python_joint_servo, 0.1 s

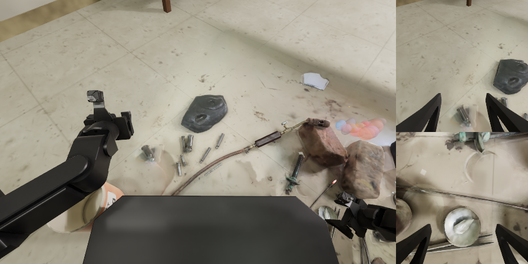R joints 0 59 59 -60 -28 21 -9, 280 -463 61, 28 31 -91, 75 -66 0, 83. L joints 9 -44 -47 116 41 55 -24, 520 269 329, 86 7 -50, 9 -100 1, 58. Torso joints 329. Base. Camera 219 27 765, 49 1 -87, 1 -100 -1
right.servo_j([0.008, 1.035, 1.034, -1.040, -0.497, 0.368, -0.160])
right.gripper.move(0.083)
left.servo_j([0.150, -0.771, -0.813, 2.017, 0.710, 0.965, -0.422])
left.gripper.move(0.058)
torso.move(0.329)
base.move(0.000, 0.000, 0.000)

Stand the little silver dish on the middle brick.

right.servo_j([-0.004, 1.013, 1.041, -0.992, -0.483, 0.377, -0.180])
right.gripper.move(0.084)
left.gripper.move(0.059)
